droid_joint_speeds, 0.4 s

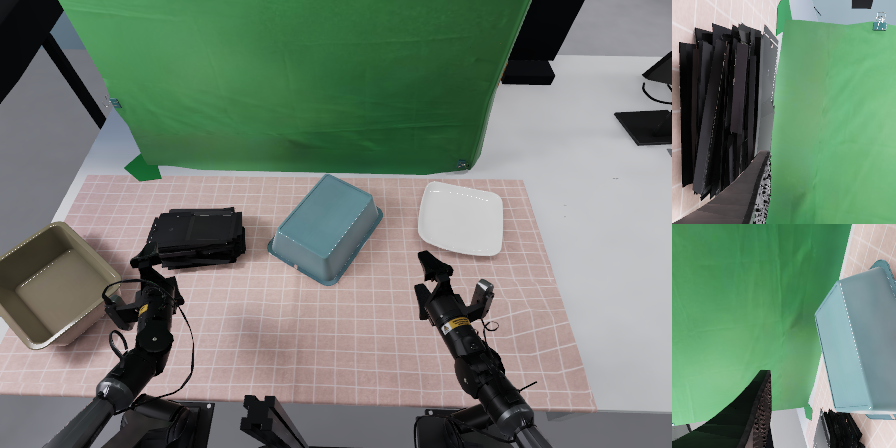R joints 18 43 -16 8 -11 83, 265 -212 226, 93 29 -23, -22 -8 -97, 99. L joints -14 51 -17 -74 -31 -30, 280 343 208, 91 29 -29, 27 10 96, 99. Camera -101 -39 941, 56 1 -83, 2 -100 0

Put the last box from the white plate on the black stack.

done
